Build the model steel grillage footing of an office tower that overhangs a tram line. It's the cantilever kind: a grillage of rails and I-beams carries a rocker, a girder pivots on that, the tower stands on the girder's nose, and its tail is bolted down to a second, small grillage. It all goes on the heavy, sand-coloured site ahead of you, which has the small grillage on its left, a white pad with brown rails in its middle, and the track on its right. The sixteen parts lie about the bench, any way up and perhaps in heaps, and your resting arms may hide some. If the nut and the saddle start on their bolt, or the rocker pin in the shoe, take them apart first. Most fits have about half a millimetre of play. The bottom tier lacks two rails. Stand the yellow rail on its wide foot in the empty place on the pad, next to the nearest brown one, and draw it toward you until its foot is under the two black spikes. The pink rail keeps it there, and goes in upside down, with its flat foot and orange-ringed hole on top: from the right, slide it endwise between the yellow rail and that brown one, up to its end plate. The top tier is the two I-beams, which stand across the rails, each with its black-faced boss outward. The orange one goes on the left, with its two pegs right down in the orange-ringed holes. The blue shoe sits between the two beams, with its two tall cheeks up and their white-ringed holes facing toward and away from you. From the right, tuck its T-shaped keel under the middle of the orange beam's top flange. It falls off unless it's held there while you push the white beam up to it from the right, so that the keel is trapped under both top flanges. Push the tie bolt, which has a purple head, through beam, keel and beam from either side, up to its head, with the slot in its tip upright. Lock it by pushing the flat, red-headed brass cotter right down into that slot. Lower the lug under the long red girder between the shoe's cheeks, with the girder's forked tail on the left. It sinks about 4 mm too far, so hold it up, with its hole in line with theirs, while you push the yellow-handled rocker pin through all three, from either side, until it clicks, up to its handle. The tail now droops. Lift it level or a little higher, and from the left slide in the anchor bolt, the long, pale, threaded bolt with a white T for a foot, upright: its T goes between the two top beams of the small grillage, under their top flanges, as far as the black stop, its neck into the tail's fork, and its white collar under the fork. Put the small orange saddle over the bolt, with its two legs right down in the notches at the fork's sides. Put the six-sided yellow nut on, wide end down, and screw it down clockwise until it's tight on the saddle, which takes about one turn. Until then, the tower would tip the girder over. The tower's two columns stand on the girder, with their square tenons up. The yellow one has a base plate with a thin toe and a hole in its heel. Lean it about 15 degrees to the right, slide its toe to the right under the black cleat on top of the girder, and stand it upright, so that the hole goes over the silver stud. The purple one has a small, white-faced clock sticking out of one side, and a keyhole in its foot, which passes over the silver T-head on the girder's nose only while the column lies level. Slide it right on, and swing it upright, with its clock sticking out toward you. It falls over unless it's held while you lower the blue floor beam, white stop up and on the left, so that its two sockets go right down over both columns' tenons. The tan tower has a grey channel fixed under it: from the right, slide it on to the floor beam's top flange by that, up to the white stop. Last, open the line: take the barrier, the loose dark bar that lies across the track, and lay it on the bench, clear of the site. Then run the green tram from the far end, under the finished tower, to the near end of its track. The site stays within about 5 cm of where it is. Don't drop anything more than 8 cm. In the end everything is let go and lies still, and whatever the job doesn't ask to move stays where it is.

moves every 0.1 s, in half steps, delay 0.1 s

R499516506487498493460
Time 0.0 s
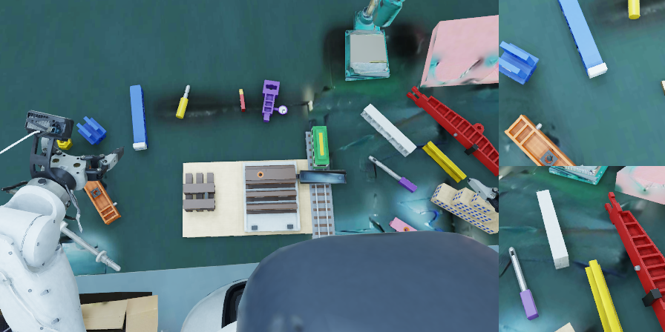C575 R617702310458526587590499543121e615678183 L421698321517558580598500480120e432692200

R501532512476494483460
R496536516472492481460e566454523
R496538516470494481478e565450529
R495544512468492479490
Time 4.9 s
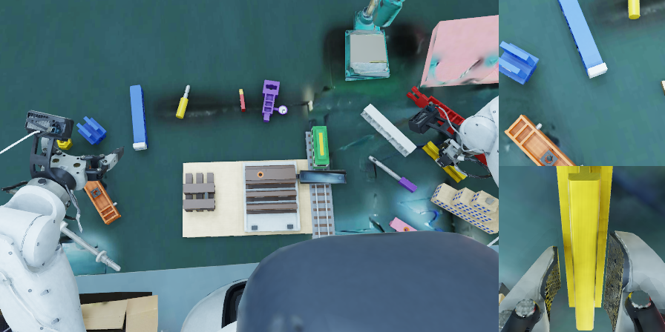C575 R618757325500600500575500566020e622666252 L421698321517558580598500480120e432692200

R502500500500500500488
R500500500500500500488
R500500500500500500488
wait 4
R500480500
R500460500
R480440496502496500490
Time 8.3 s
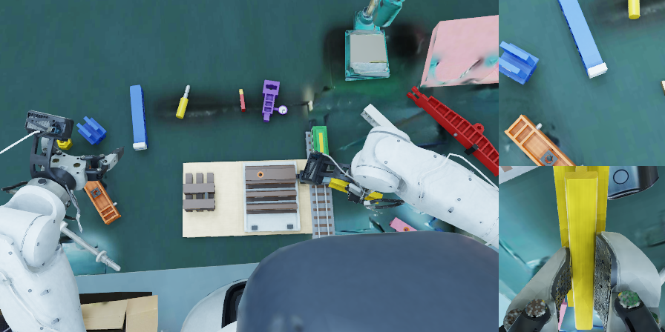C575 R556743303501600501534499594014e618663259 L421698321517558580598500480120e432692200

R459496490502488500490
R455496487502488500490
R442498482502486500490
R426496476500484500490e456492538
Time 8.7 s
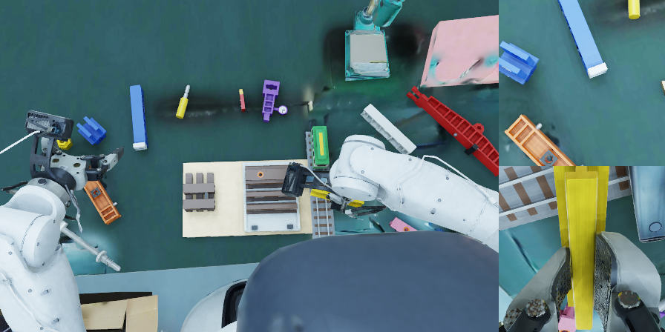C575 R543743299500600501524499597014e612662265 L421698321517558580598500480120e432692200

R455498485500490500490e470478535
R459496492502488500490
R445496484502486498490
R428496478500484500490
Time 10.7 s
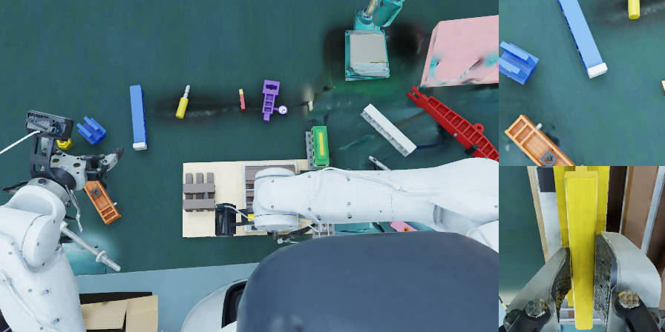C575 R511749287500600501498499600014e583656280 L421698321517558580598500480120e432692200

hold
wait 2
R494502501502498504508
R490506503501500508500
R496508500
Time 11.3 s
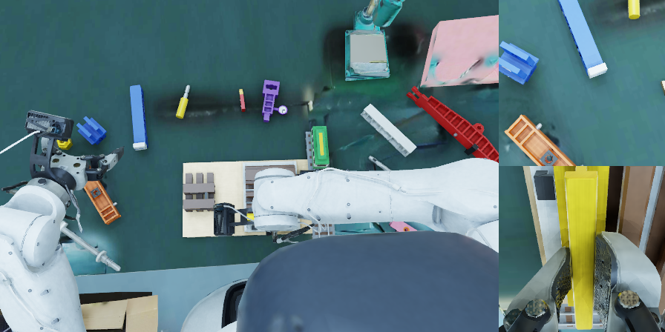C575 R509749288498600502498498600014e582656280 L421698321517558580598500480120e432692200

R500510498
R500510500
R502512500e494494503
R502508498e495490506
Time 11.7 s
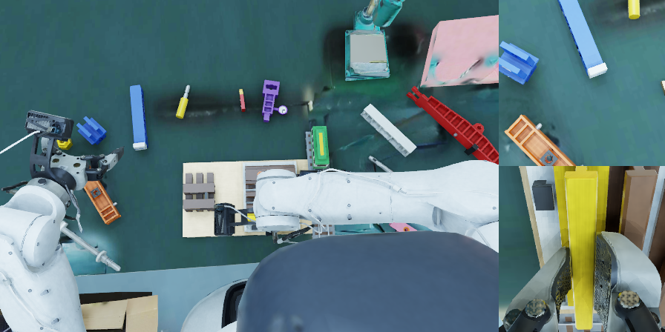C575 R509752287496600501498499600014e583657280 L421698321517558580598500480120e432692200

R506502503
R508502501
R510502501
R510502499500500498500
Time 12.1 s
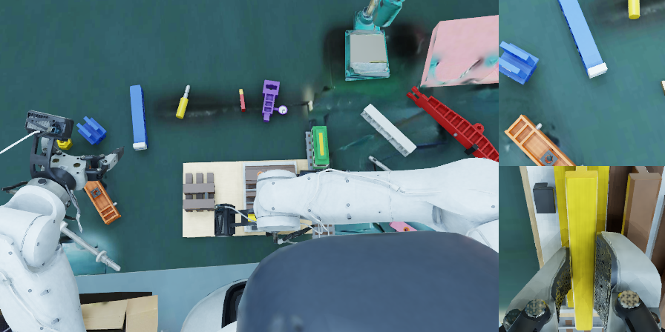C575 R509752288496600502498498600014e582656280 L421698321517558580598500480120e432692200

R510502499
R508502499500500496500
R506504499501500494500
R504504500501500492500
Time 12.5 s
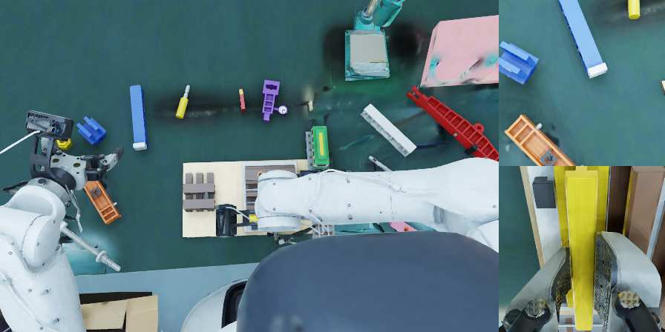C575 R510752287498600502498498600014e582656280 L421698321517558580598500480120e432692200

R504506500501500494500
R504504500
R504504500e494492503
R504504500e494492503
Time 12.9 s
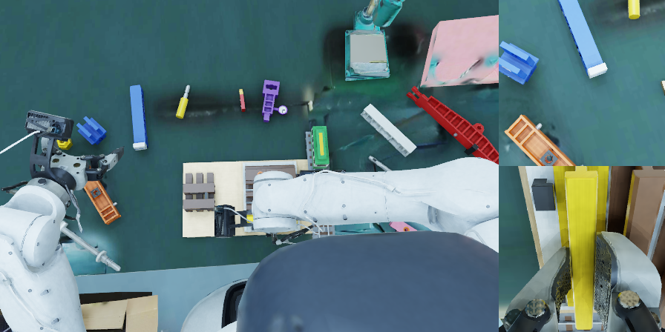C575 R510752287500600502497498600014e581656280 L421698321517558580598500480120e432692200

R504504500
R504504500
R504504500
R504504498
R504504498
R504504500
R504504500
R504504498
R504504498
R504504498
R502502498
R500500500
R500500496
R503500492
R501500490
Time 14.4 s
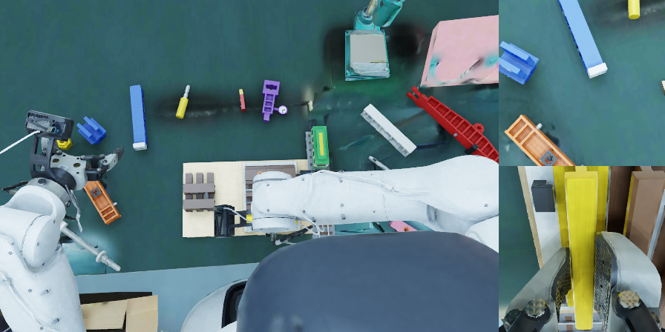C575 R510752287500600502498498600014e580655281 L421698321517558580598500480120e432692200

R501500488
R503500492
R503500494e496492504
R501500494e494492503
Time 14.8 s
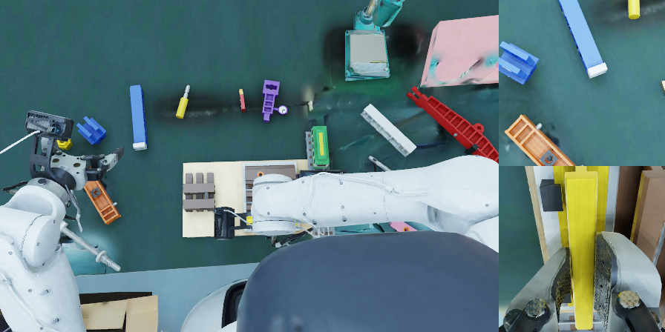C575 R510752286500600503498497600014e580655281 L421698321517558580598500480120e432692200

R501500494
R501500494
R501500494
R501500494
R500500496
R500502496
R500502496
R500502496
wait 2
R500502496498500498514
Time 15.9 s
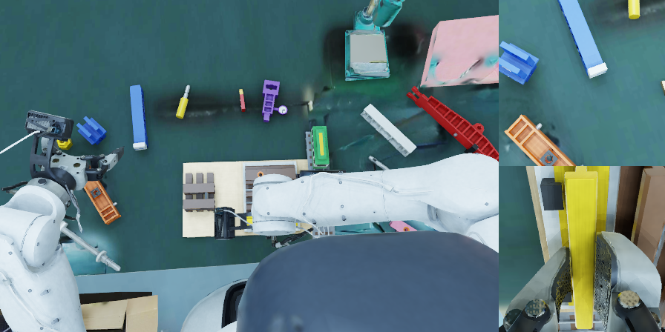C575 R510752286501600503498497600014e580654281 L421698321517558580598500480120e432692200

R500502496498500500511
R500500502500500500506
R501498508
R501498506
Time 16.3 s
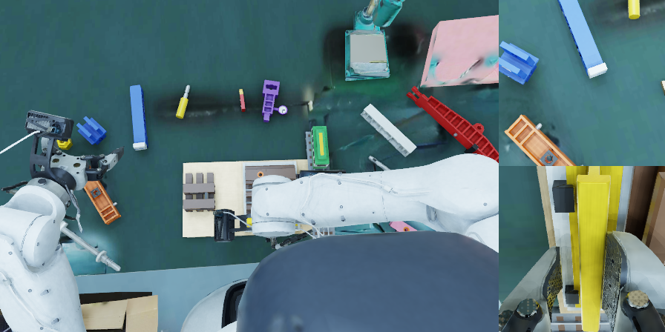C575 R510752285501600501498499600025e579654281 L421698321517558580598500480120e432692200

R501498506
R501498508
R501498508
R501498506
R501498508
R501498508
R501498506
R501498508
R501498508
R501498508
R501498508
R501498508
R501498506
R499498506
R500498504
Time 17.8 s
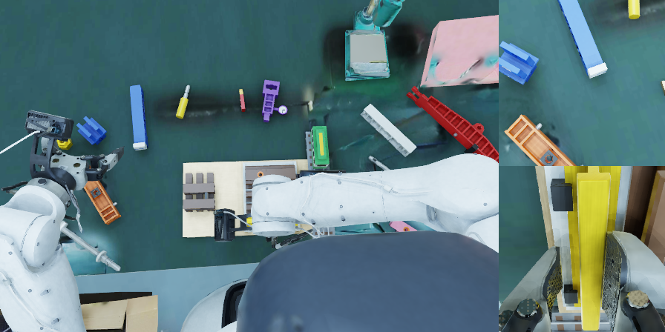C575 R510752285501600501498499600025e579653281 L421698321517558580598500480120e432692200

R500498504
R500498504
R500498504
R498498504
R498498504
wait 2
R498478502
R498458502
R514442497506494501500
R533438495512490499500
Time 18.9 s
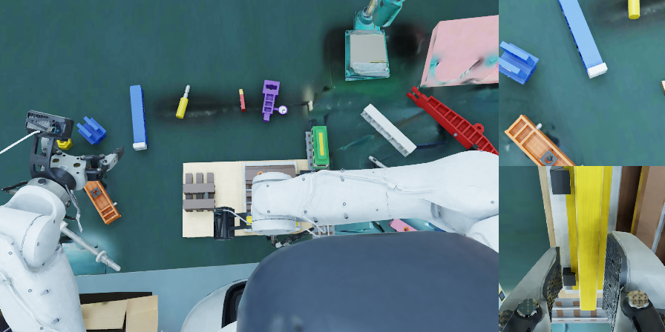C575 R511745285501600503496497600025e583650282 L421698321517558580598500480120e432692200

R551460491518482500540
R566484489522476498540
R552498485514482497529
R550498487512482497510e532470497
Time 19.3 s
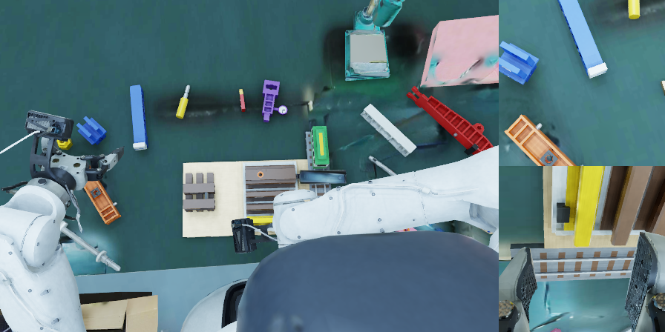C575 R521740285501599516484485598060e591644282 L421698321517558580598500480120e432692200

R562498488516476498500e543466494
R560500488512480497500
R558500484508480499500
R566498487510476497500
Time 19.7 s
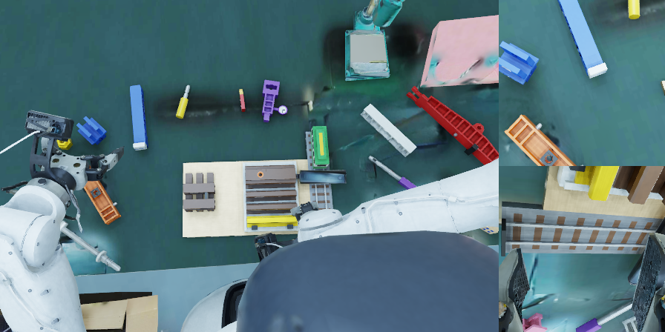C575 R533739283498596527467474591066e600638280 L421698321517558580598500480120e432692200

R564500485509480495500
R562500484506478497500
R568500483504474496500
R572500481503478494500
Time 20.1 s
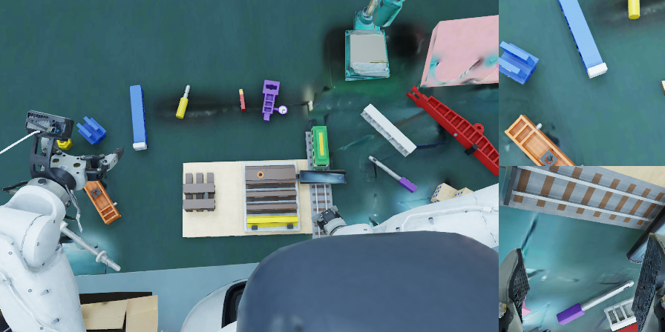C575 R546739281495594533451469582066e611633276 L421698321517558580598500480120e432692200

R572498483501478494500e567478457
R572498483499478494500e570476447
R574500484498480496500
R547500489500488498500
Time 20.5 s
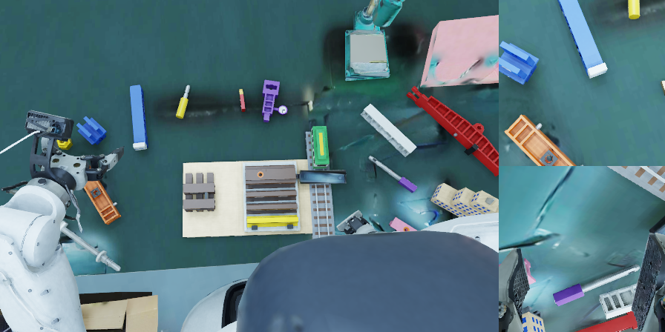C575 R559739279493594532438471573066e622629268 L421698321517558580598500480120e432692200

R549500489496490496500
R560498484492482495500
R576498486493482493500
R549498491496490496500
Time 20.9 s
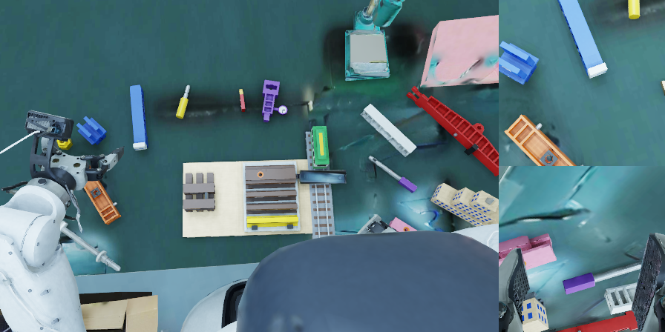C575 R570739276493596529428475565066e630623259 L421698321517558580598500480120e432692200

R549498493494494495500e531486451
R562498486489488493500e535480439
R573498490489488493500
R549496497494494495500
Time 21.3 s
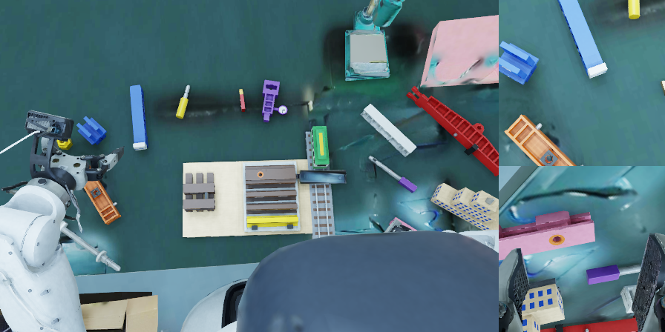C575 R582739273494597522422482559066e636618249 L421698321517558580598500480120e432692200

R551498495492496495500
R564498489486494495500
R575498492487494493500
R553498497492496495500
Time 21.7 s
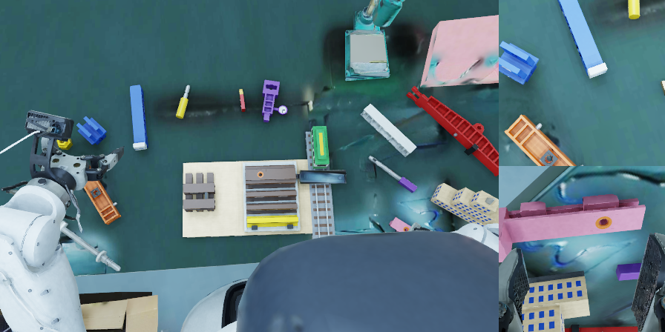C575 R593738271496599514418489557066e637611245 L421698321517558580598500480120e432692200

R545498497492498495500
R539498494490498497500
R539498496492500497500
R531500495494500497500
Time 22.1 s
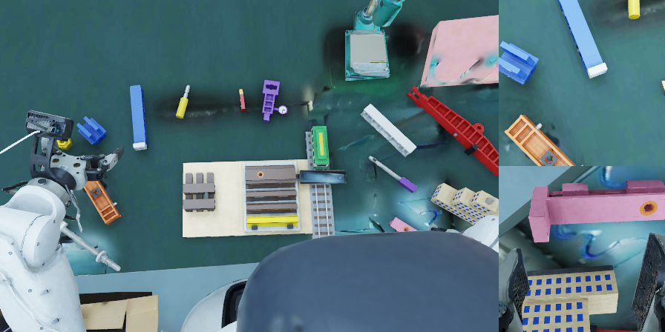C575 R602738270498600507417495555066e635605245 L421698321517558580598500480120e432692200

R524500497494500497500
R521500496
R518500498496500500500
R517500496e489490511
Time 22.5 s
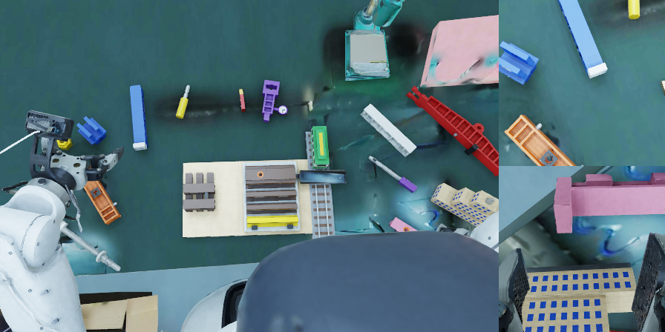C575 R607738269499600503417498556066e633603246 L421698321517558580598500480120e432692200

R516500498496500500500e489490511
R517502492494500497500
R513502495
R507500495
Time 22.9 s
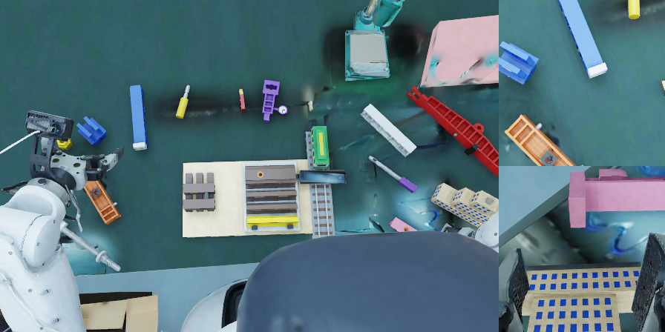C575 R609738269500600502417499555066e632601247 L421698321517558580598500480120e432692200

R502500496
hold
hold
R500522498498500500474
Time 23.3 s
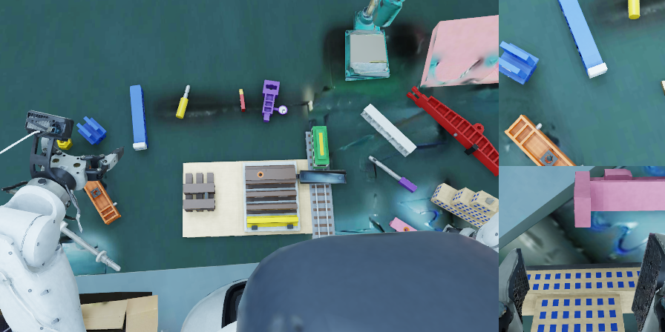C575 R610738269501600501417500556066e632602248 L421698321517558580598500480120e432692200

R500540498498500500474
R500532498498500500484
R500528496
R500528500
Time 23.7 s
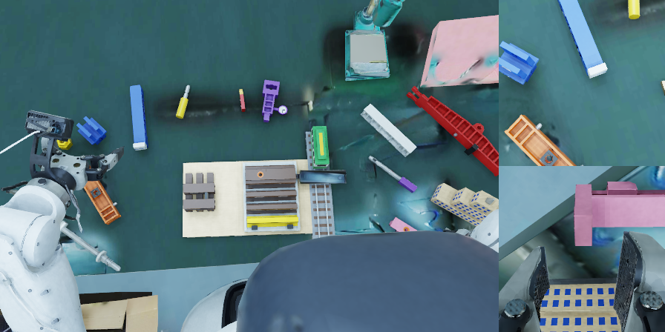C575 R609744269501600501417500555041e634608249 L421698321517558580598500480120e432692200

R500528498
R500524498
R500514498
R500512500
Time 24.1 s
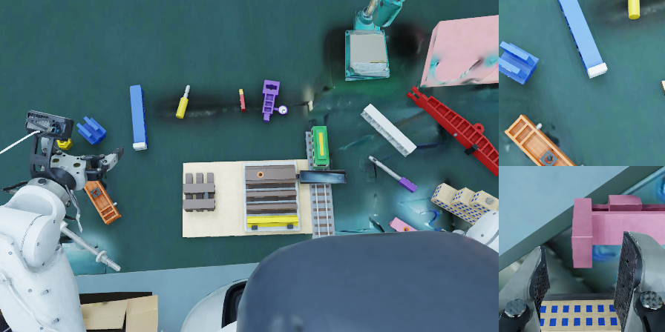C575 R609748269501600500417501555041e634612250 L421698321517558580598500480120e432692200

R502514502
R502516500
R500512498
R498510500
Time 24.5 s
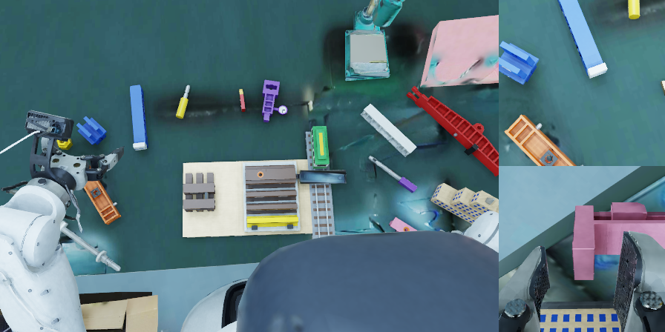C575 R610751269501600500417501555041e634614251 L421698321517558580598500480120e432692200

R500510502
R500506502
hold
R498500500502500502460
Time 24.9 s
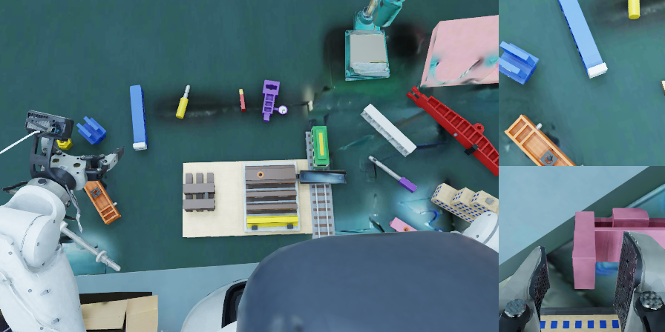C575 R610752269501600500417501555041e635615251 L421698321517558580598500480120e432692200

R498500500502500502460
R500500498500500500475
R498500498500500500489
R498500498500500500489
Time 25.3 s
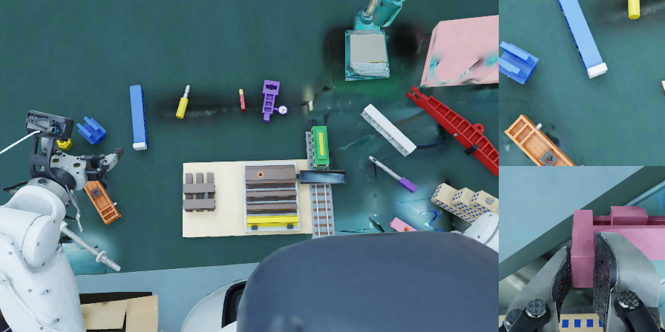C575 R610752269500600501417500555013e635615251 L421698321517558580598500480120e432692200

R498502498500500500489
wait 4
R498480498
R498460498
R483444508500496500490
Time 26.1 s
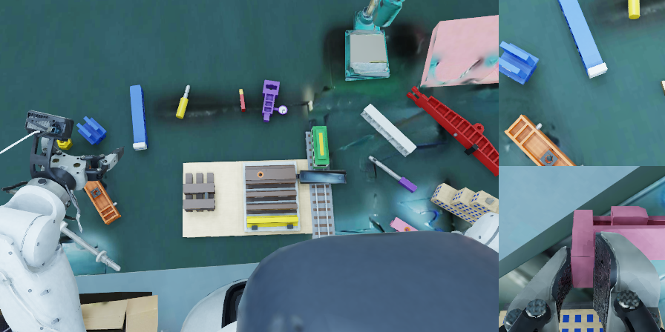C575 R610748269500600501417500555013e634612250 L421698321517558580598500480120e432692200

R468436517500490500490
R447456527500482502490
R439480530500476500490
R435492529500474500490
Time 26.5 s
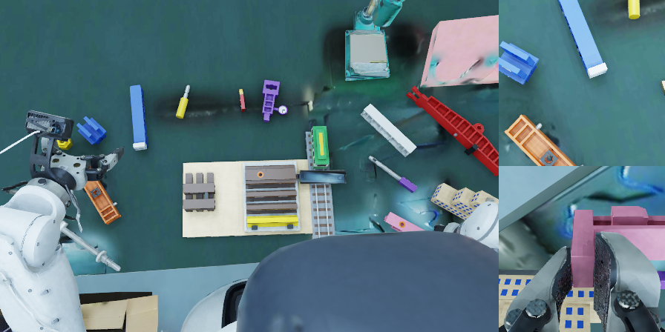C575 R601739274501600501411500546013e630606253 L421698321517558580598500480120e432692200

R433498527498474502490
R433500529498476502490
R434500531500476500490
R458500518500484500490
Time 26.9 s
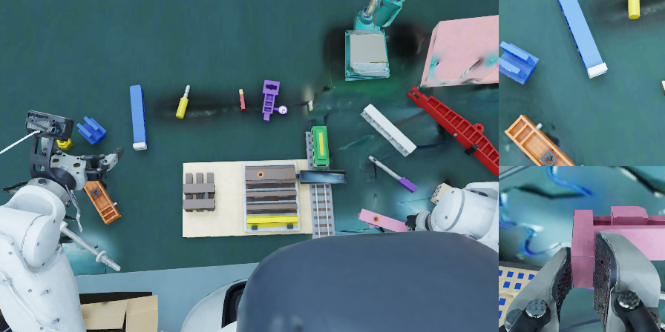C575 R588739281500600501404500529013e624607262 L421698321517558580598500480120e432692200

R458500518500484500490
R447500525498480500490
R432498533500476500490
R460500520500486500490
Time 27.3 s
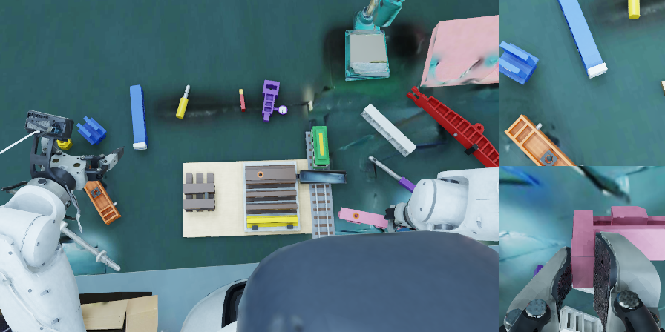C575 R579739285500600500402500518013e617607268 L421698321517558580598500480120e432692200

R458502518500484500490
R449504523500480500490
R445504526500478500490
R460504518500484500490
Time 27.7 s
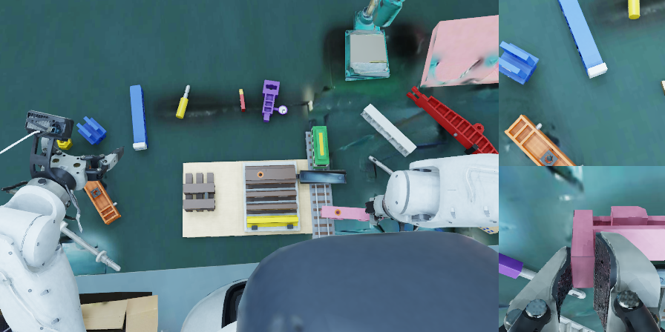C575 R568739290501600501400501503013e608608274 L421698321517558580598500480120e432692200

R469512511500492502490
R475518505
R480518502498498500490
R482516502
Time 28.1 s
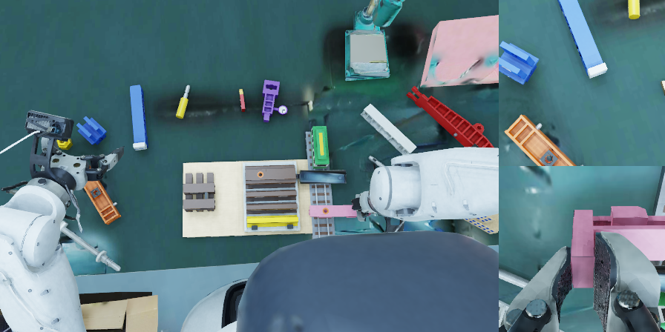C575 R563742292500600500400500499013e603611278 L421698321517558580598500480120e432692200

R486514503500498500490e495518506
R488512503e500516504
R488510503
R490510503500498500490
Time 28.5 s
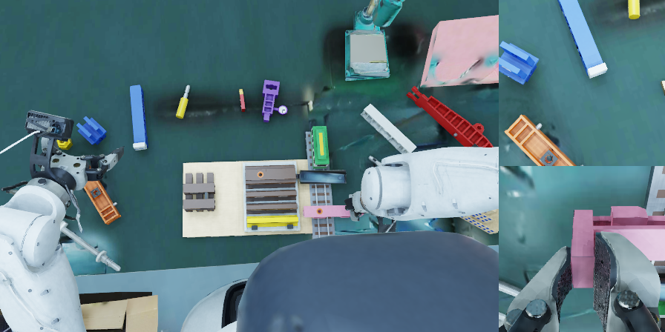C575 R561744292501600500400501498013e601614279 L421698321517558580598500480120e432692200

R490510503
R494506501
R496502500
hold
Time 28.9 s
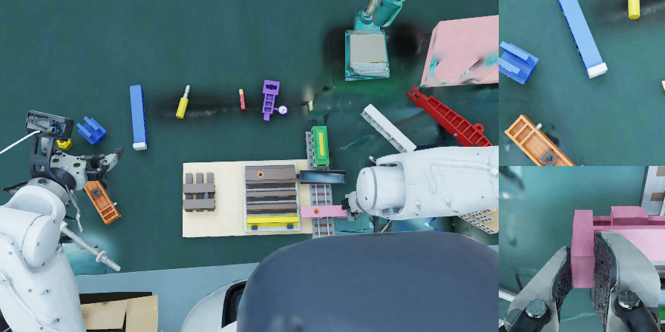C575 R560745292501600500400501498013e600615280 L421698321517558580598500480120e432692200

hold
R486502501500500502505
R476504499
R476506499
R480504500
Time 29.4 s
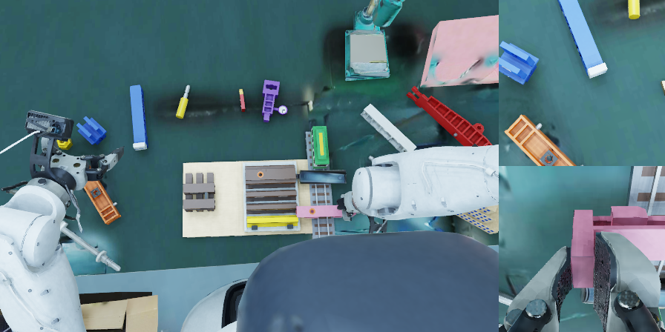C575 R557746292500600500400500498013e599616281 L421698321517558580598500480120e432692200

R484504500
R490502501
R490502499
R488500501
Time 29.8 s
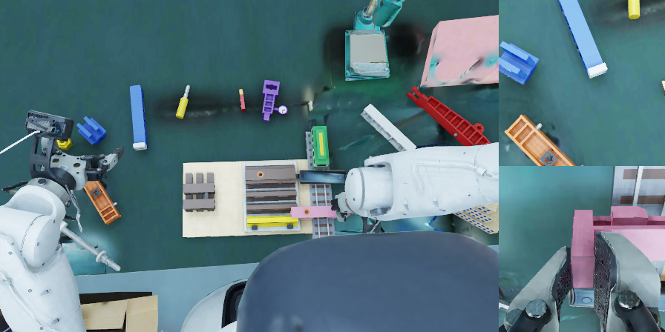C575 R554746292500600500400500498013e597617282 L421698321517558580598500480120e432692200

R488500501
R488500501
R492500499
hold
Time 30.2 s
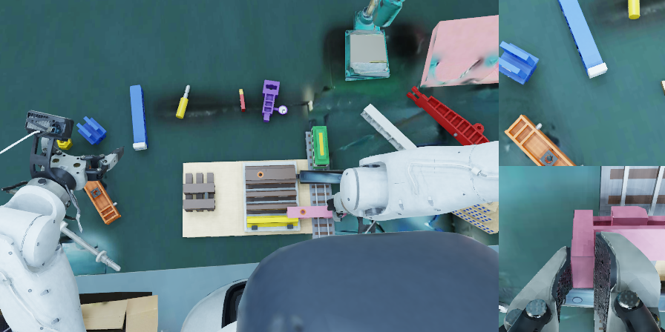C575 R552746292500600500400500497013e596618282 L421698321517558580598500480120e432692200

hold
hold
R482500500
R462500500
R452500499
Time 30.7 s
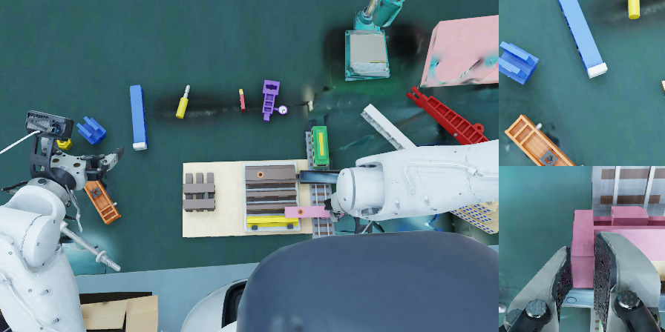C575 R548746292500600500400500498013e594618283 L421698321517558580598500480120e432692200

R456502499
R472502499
R476500499
R476500499e469496507
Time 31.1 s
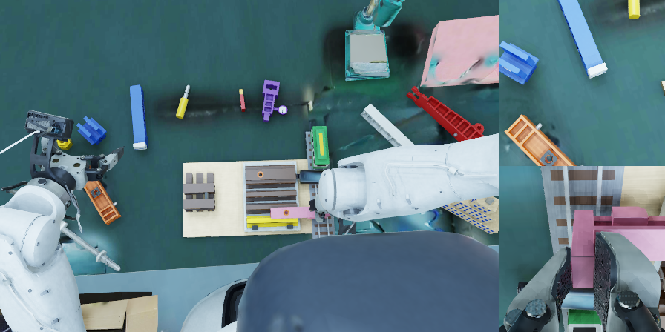C575 R541746292500600500400500498013e589620284 L421698321517558580598500480120e432692200

R476500499e465494506
R484500502
R492500501
R490500501
